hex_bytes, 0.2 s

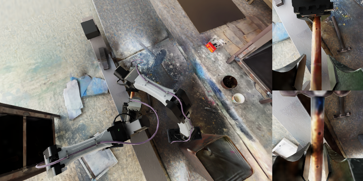R -31 804 267, 3 96 29, 100 -1 -10, 24. L -38 734 139, 4 52 85, 98 12 -12, 44. Camera 1271, -1 95 31, 100 1 0

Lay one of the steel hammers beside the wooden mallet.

800800800800800800FFF7878088B27EC8467CE4EF
